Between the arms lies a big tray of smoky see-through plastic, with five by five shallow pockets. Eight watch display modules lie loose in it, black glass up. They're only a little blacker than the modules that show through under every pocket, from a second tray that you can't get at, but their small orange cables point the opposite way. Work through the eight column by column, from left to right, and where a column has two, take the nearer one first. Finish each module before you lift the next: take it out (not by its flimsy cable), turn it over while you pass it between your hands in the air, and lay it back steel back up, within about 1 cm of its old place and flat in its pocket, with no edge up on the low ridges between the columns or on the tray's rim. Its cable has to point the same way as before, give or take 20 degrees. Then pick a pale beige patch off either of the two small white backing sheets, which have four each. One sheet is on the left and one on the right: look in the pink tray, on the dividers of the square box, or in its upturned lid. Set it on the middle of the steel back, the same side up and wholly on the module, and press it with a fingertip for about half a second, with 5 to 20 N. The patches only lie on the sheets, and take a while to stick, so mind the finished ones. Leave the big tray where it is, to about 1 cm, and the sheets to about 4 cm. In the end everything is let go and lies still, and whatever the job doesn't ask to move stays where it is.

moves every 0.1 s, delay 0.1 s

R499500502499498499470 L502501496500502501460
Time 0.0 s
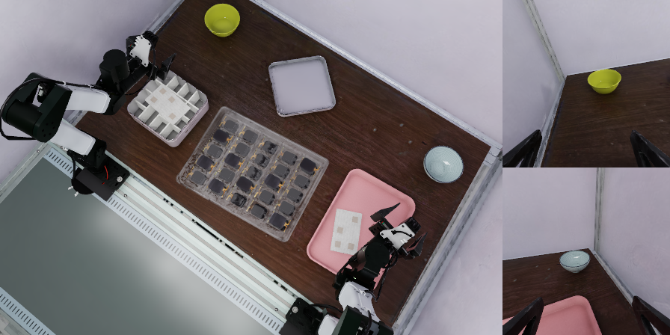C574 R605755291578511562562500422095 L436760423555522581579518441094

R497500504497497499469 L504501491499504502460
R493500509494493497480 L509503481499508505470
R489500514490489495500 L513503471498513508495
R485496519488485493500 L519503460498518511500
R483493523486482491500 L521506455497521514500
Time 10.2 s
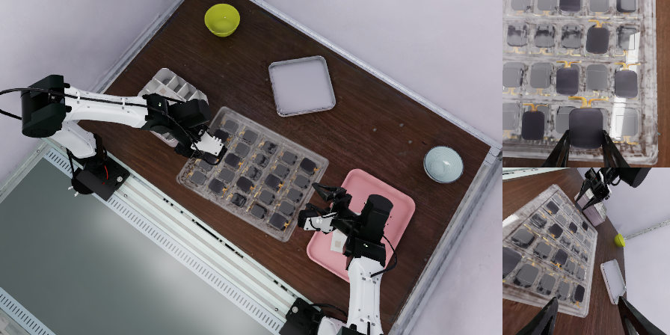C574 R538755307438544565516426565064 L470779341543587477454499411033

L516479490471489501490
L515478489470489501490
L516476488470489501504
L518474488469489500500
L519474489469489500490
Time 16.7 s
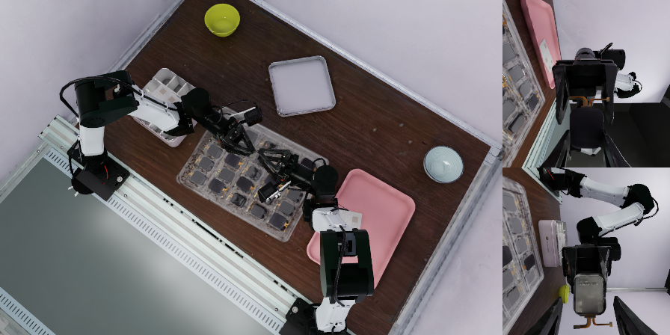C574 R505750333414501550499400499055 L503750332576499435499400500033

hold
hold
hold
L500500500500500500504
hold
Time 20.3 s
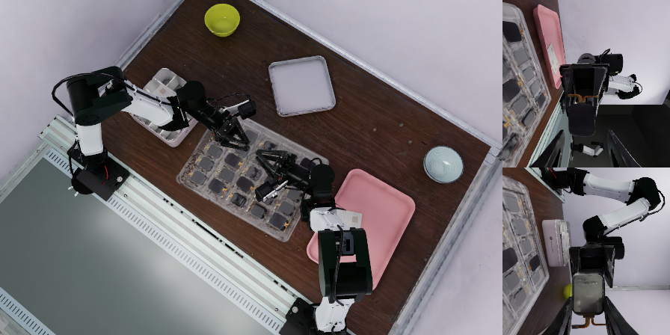C574 R503753334415504552498400505033 L498751339577503437502400497045

R484505505480512502490 L457512522515501517500
R484508507476514502490 L455522520516501522500
R485510507474515503490 L454527519516501525500
R486511508473515503490 L453526520516501526486
R486509510474516503490 L450524521517500526486
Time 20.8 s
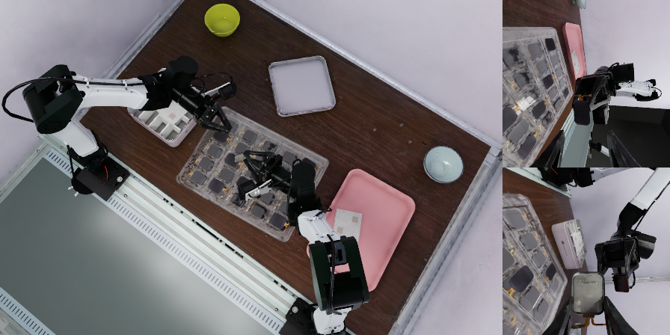C574 R495758334421518559500405530033 L486750350578527443515404476043

R486504512475516503504 L448522521518499526491
R485500514476516503500 L447522520518499525500
R485498513477516504490 L447520519518499525500
R485499513477517504490 L448518520518498524500
R484501511476517504490 L449514521519498524500
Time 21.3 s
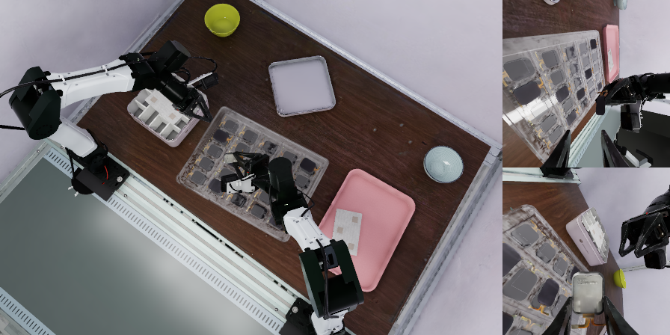C574 R488765335431538561507419558033 L471756360569557456539419456032

R483503511475516504490 L450512522519498523500
R483505511475516504490 L451510524519498523500
R484511510473516503490 L451510525519498522500
R484519508472516503490 L450510525519497522500
R483522506471516502490 L450509525519497522500
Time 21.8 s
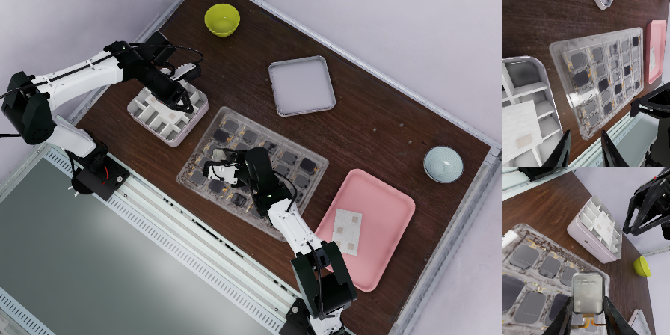C574 R480765338439554559519438576033 L456760369554580475557443440032

R483521505472516503490 L451507526519497522500
R482518505472516503490 L451507527520497522500
R482516505472516503490 L452507528520496522500
R482516505472516503490 L451506528520496522500
R488513503479512502490 L462505519514497517500
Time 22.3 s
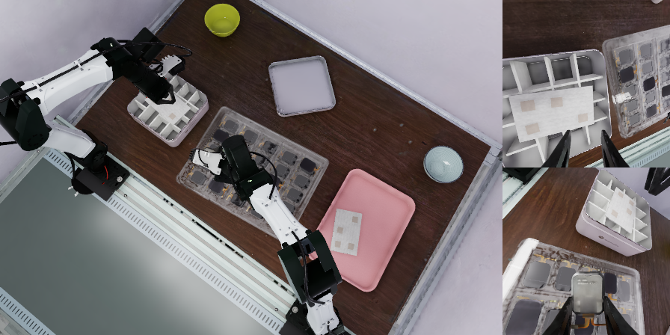C574 R472771340447570548533465588033 L442763380536593499568473431032

R489515500479512502490 L464510515510497517500
R489516499480511501490 L466515511506497517500
R489511503484510502490 L470516507503497515500
R489513502486508502490 L473520503500497514500
R493515500487507501490 L478523500497498513500
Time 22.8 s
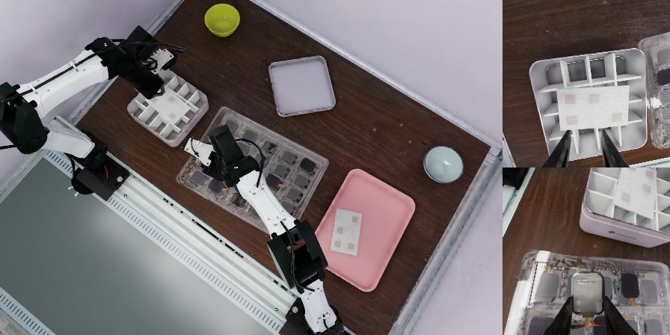C574 R468776340452580537543485589033 L434764387523596514571493430032

R492513502489506501490 L480525498495498513500
R492510503492505502490 L483522498495497511500
R494508501494503502490 L485519497494497510500
R495507502496502502490 L487517496494497508500
R494506504497502502490 L488518496494498508500
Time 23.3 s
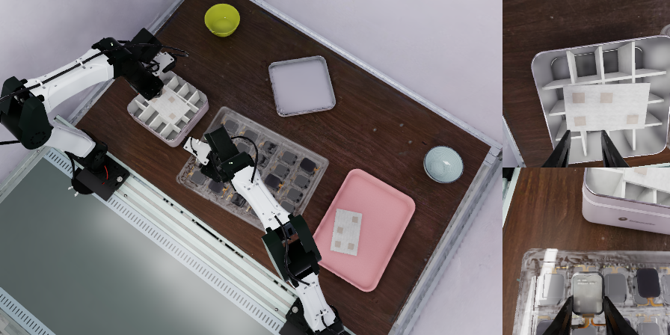C574 R467782339456585530548494588033 L431769387514598512571498430032

R493507505498501502490 L488518495494498508500
R493507505498501502490 L488517495494498508500
R493506505498501502490 L489516495494498507500
R493502505499501503490 L489513495495498506500
R493499506500501503490 L489510495496498505500
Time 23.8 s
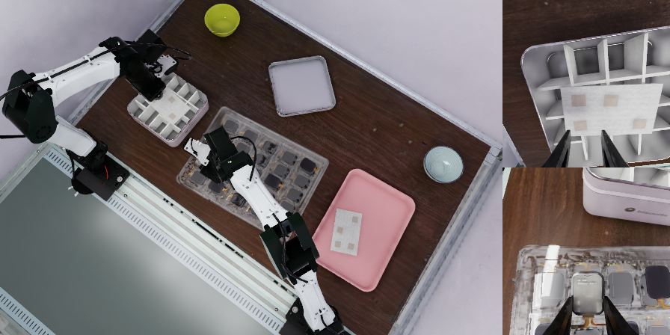C574 R468785338457586527549497587033 L431772387510599508571499430032

R493498505500501503490 L490508496497497505500
R493498505500501503490 L490508495497497504500
R493498505501500503490 L490508496497497504500
R494498505501500503490 L490508495497497504500
R495499503 L491507496497497504500
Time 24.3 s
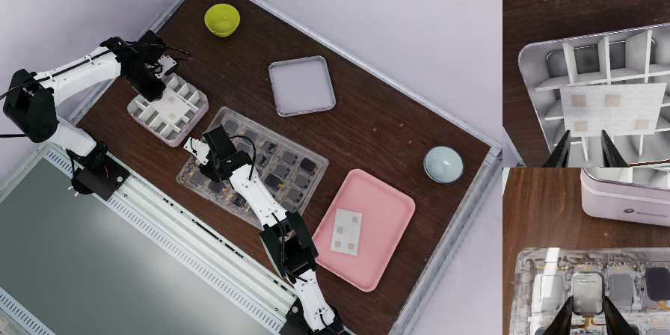C574 R467785339457586527549497587033 L430773387509599507571499430032

R496498503 L493505497497498503500
R496497503 L495503497498498502500
R497497503 L496501497
R498497502 L497500497
L499499498
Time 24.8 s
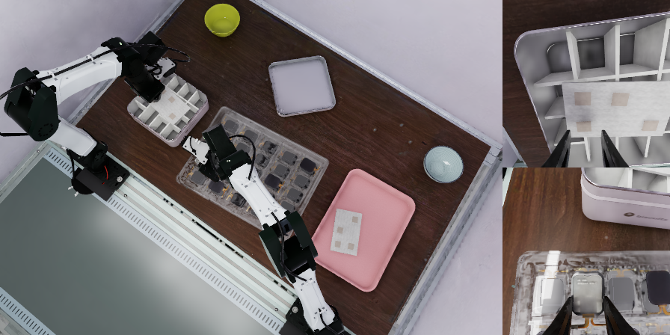C574 R466785340456585527549498587033 L428775387506600505573500431032

hold
hold
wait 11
R504505501 L500502502499496501500
R506508502499501499490 L499505503498492502500
R507510503 L499507503497491502500
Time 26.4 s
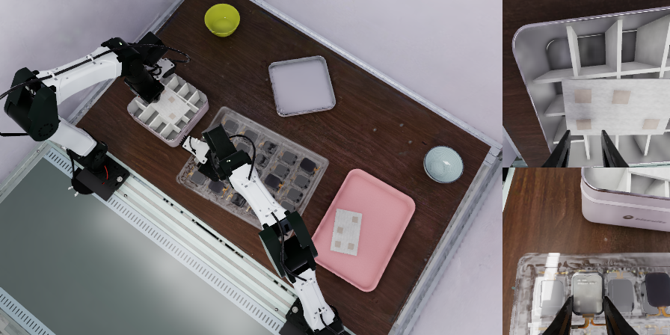C574 R466785340455585528549498587033 L428775386505600505574499432032

R505511503498501499490 L499509503496492503500
R504514502 L499510502496495503500
R504516501 L499509502496497503500
R504516501497500499490 L499508502497498503500
R504515501 L499508502497498503500
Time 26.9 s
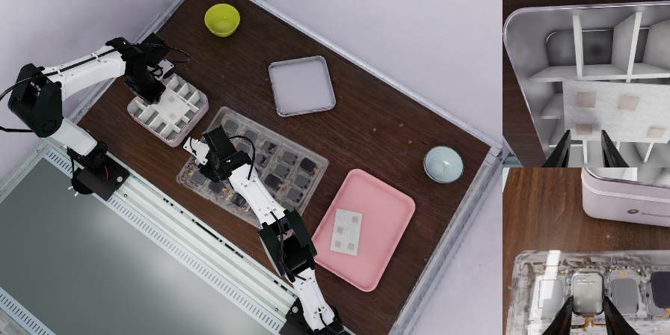C574 R466787339456586527549498587033 L427778386502600501578499437032

R504513501 L500507502497499503500
R504511502 L500505503498499502500
R503508502 L500503503
R503508502 L500502503
R504508502 L500503503
R504508502 L500502503
R504507502 L500502503
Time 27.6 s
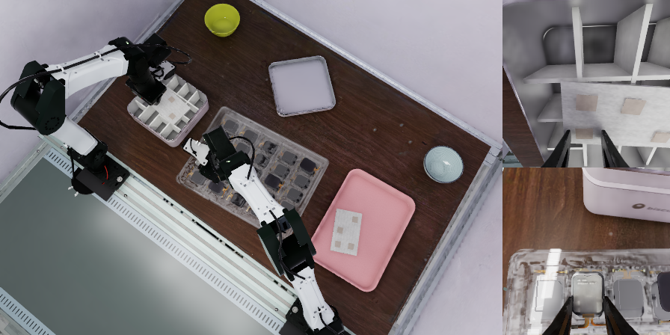C574 R466789339456586525549499587033 L427779385500600499578499437032

R503505501 L500502503
R502502501 L500502502
R501502500 L500502502
R501502500 L501502501
R501502500 L501502501
R501502500 L501502501
R501502500 L500502501
R501502500 L500502501
R501502500 L501502501
R501502500 L501502501
R501502500 L501502501
R501502500 L500502501
R501502500 L500502501
R501502500 L501502501
R501502500 L501502501
R501502500 L501502501
R501502500 L500502501
R501502500500500499514 L500502501500500500479
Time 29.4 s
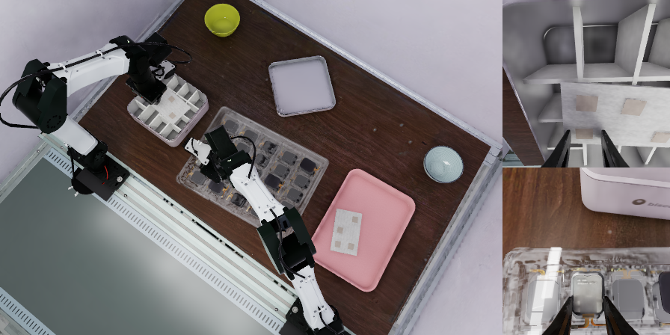C574 R467790340455586525549500587033 L427779386499600498578499438032

R501502500500500499507 L501502501500500500479
R501502499499501499506 L501503500500500500486
R500502497 L501502500500500500495
R500502497 L501502500500500500495
R500502497 L501502500500500500495
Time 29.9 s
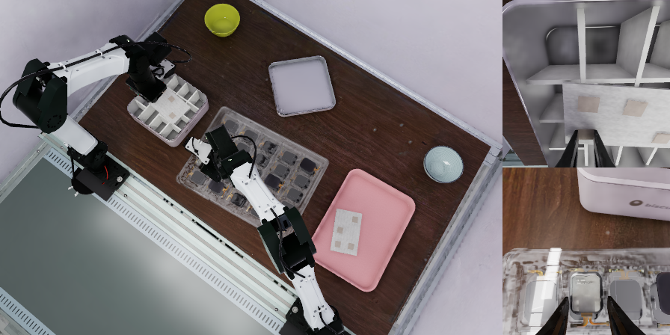C574 R467790340455586525549500587041 L427779386499600499579500438016

R500502497 L501502500500500500505
R500497497500500499500 L501502500
R500492498 L501502500
R500479500503500501500 L502498500502500498500
R500466501506501502500 L503493501504500497500
R502452501509500504500 L505483501507502494500
R505437501513499505500 L508473500511503490500
R516430497517497506500 L513468496513508488500
R522425494522495507500 L516468491513511488500
R518433499521495507500 L513479488509511492500
